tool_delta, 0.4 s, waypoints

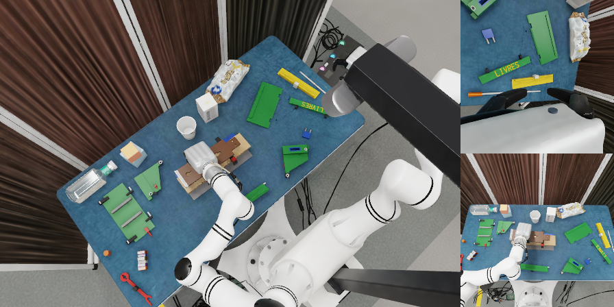R 365 924 612, -49 86 16, -67 -49 56, 28, tips -10 75 129, -8 125 135, -15 88 81, -33 87 76, -52 92 73. L -78 1062 349, 14 99 10, -59 0 81, 71, tips -7 55 139, -7 143 147, 6 89 89, 23 90 84, 42 97 82. Camera 1201, 0 94 33, 100 0 0

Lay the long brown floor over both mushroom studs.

R500500500500500500505t500500500 L467516515500500497453t500499500m500500500
